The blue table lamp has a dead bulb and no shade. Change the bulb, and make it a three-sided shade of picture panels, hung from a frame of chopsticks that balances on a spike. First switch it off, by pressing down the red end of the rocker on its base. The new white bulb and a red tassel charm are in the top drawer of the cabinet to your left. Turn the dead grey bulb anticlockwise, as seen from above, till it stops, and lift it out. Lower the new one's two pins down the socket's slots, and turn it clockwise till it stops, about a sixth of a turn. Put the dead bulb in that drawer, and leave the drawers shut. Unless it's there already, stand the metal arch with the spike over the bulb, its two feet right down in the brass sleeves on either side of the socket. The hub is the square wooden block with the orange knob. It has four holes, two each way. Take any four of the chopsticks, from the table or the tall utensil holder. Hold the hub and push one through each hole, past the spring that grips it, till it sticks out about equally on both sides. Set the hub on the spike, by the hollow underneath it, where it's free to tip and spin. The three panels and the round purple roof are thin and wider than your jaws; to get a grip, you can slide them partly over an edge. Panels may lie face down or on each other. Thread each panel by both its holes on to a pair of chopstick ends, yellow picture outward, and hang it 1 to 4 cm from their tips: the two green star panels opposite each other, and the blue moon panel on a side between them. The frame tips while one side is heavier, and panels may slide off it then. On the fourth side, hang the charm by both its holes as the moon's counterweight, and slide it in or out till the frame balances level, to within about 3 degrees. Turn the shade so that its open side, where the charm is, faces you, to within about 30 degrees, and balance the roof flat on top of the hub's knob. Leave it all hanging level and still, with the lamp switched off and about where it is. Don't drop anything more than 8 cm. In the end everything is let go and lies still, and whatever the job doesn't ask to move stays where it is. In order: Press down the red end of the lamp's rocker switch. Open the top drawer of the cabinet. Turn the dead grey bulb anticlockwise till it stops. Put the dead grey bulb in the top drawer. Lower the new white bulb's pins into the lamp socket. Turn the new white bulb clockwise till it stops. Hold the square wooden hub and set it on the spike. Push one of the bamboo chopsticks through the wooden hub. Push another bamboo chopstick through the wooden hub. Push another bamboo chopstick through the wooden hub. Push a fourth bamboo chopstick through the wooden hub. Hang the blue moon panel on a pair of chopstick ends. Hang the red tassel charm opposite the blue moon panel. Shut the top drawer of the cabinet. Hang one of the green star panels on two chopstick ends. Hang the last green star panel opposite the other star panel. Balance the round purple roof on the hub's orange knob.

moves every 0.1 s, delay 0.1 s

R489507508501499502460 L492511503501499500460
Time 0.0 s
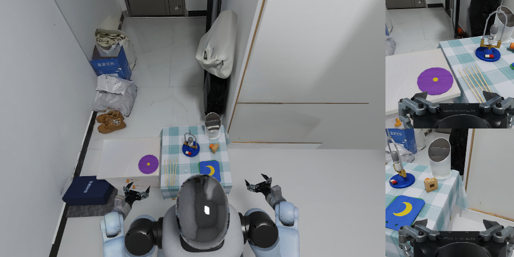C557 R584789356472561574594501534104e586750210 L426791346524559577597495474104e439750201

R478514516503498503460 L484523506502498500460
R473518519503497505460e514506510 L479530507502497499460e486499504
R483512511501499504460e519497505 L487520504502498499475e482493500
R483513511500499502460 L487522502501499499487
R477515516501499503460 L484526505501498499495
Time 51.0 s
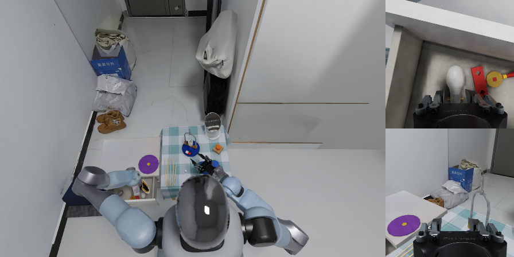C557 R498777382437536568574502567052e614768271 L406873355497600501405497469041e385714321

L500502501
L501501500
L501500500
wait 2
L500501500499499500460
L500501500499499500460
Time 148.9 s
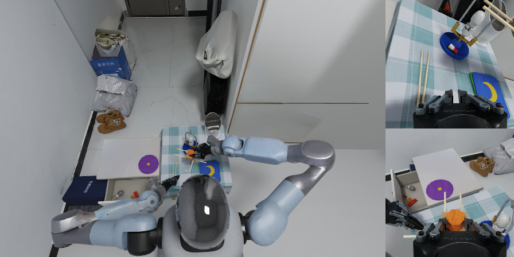C557 R494771382434573518531504595032e622680335 L475812363540565565588452495011e373727276

L485518490501497516500
L485518490501498517500
L487519490501498517500
L490517491502498515500e512529499
L496513493501499509500e509521497
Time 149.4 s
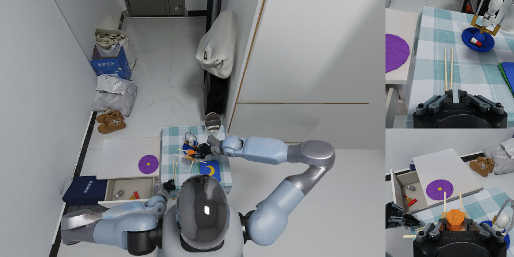C557 R494771382434573518531504595032e622680335 L466820360515571569598481498011e376736278

L497514494500498509500
L496513498501498511500
L500515495501499510500
L499511496500499506500
L501510496
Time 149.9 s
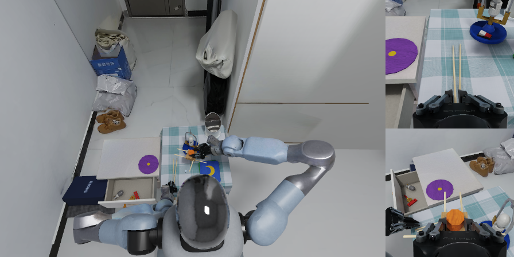C557 R494771382434573518531504595032e622680335 L464825359502571570600496501011e381746279

L500508498
L500509498
L501509498
L501509498
L501508498e502505494
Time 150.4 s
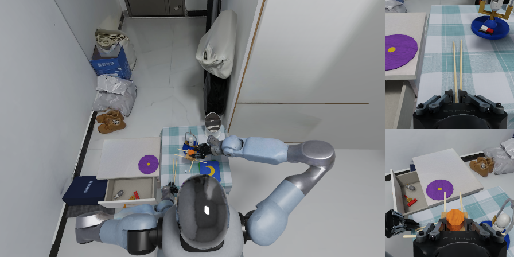C557 R494771382434573518531504595032e622680335 L464828359501572570600497501011e383748279

L501505498e502504494
L501503498
L501502499
L501502498
L501502498
L501502498
L501502499
L501502499
L501501499
hold
hold
L501501499
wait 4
L500503500
L500506500
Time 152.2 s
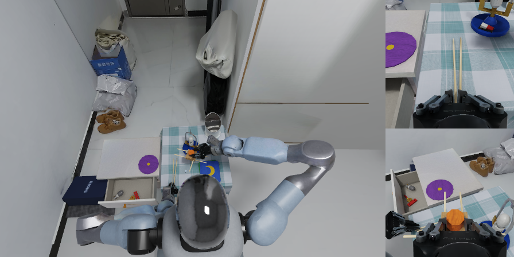C557 R494771382434573518531504595032e622680335 L464830358502572569600497501011e383749278

L500506500
L500505499
L500505499
L500505500
L500505500
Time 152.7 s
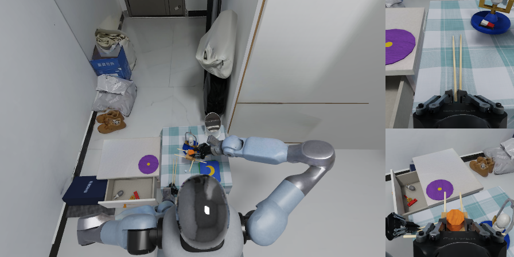C557 R494771382434573518531504595032e622680335 L465832358502572570600497501011e384750278

L499504499
L499504499
L498504498
L498503498
L498503498
L498504498
L498504498
L498503498
L498504498499500501489
L498505498499500501489
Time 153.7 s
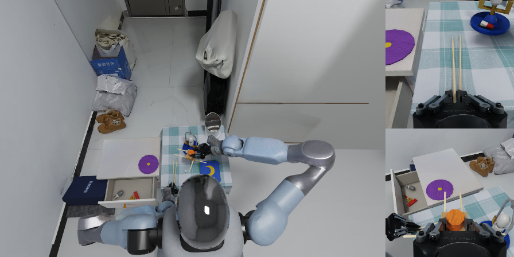C557 R494771382434573518531504595032e622680335 L465832359502571570600496501006e384750278

L497504498499500501495
L497504498
L497504498
L497504498
L497504498
L497504498
L497504498
L497504498
R504500513 L499497499500500500498
R509499525 L500490500
R508500523 L500477500
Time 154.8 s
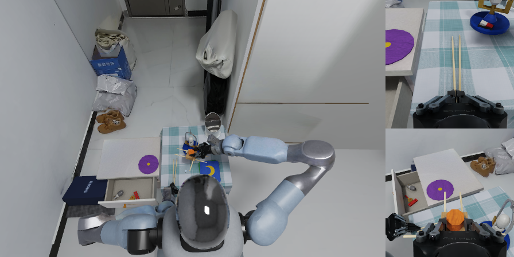C557 R495770386434573518530505595032e622680335 L465832358502572570600497501003e383748278

R503501510 L501466502
L502470504497505495498
L504479505492510491498e478463496
L500483510491510491498e480461496
L503484513491508490498
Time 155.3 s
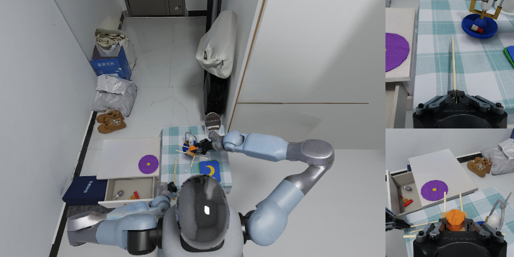C557 R496770389434573519531504595032e622680335 L467822358517578560599485491003e377738277

L504487514491507489498
L504489516491506488498
L503491516490505488498
L502490516491503488498
Re498494500 L501489514491502487498
